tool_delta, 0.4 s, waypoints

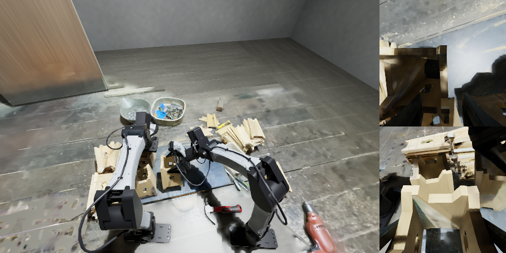R -81 674 371, -87 45 -18, -14 12 98, 82. L -188 661 454, -6 91 40, 100 8 -4, 47. Camera 862, 1 75 67, 100 -2 0

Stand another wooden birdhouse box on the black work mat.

R488500517502504483459 L499499499501499500499
